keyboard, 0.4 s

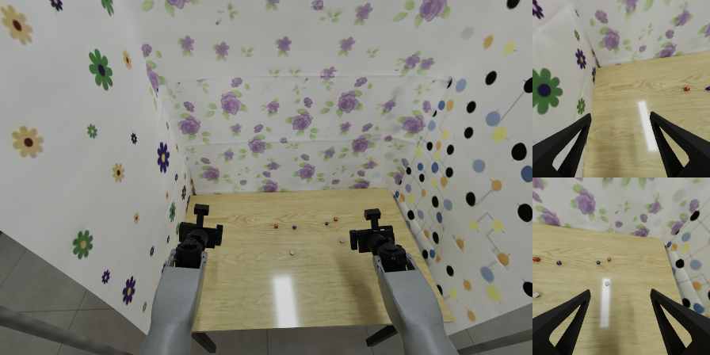R 346 739 440, 7 62 79, 99 -15 3, 89. L -216 722 448, -6 60 79, 99 14 -3, 89. Base. Camera 930, 0 73 69, 100 0 0

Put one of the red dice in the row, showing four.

B 19 6 -0.2
